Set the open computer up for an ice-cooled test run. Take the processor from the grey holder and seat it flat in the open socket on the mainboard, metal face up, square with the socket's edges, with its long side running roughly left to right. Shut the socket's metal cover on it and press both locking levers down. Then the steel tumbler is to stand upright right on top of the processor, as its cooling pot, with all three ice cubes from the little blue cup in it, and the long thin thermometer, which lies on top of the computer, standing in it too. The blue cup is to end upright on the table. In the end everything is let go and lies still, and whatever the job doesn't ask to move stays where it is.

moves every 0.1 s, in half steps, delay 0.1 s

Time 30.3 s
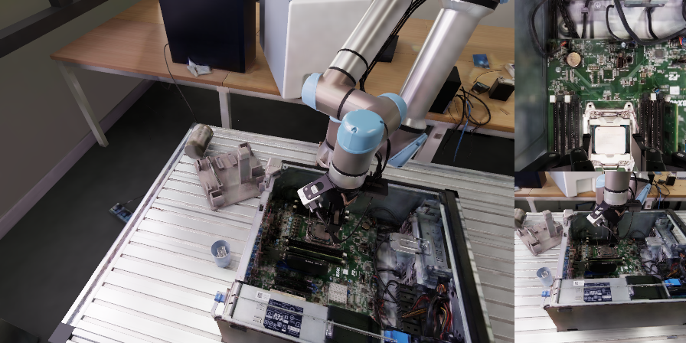C547 R548663356500600500474500403046

R482460504
R469446508
R430458517500500500523
R403480524500500500523
R406514523500500500523
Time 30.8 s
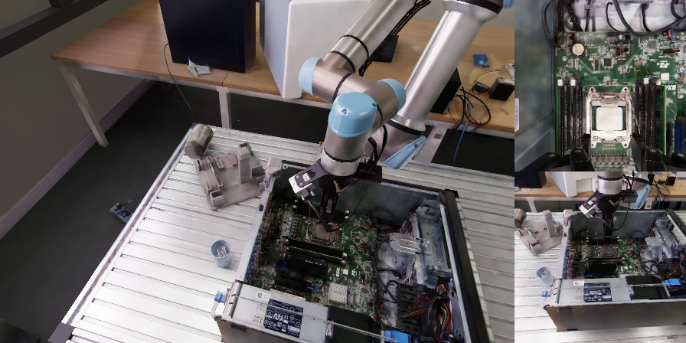C547 R540655358500600500474500403053

R429528515500500500510
R468534506
R487530504
R501516502
R500508500
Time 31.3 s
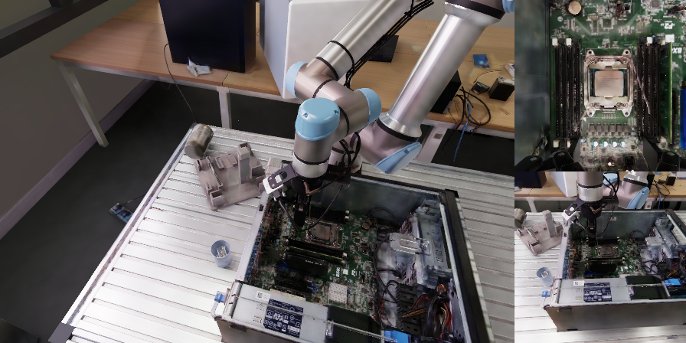C547 R528660361500600500474500403069

hold
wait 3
R509500497
R521500493
R535500491
R543502490
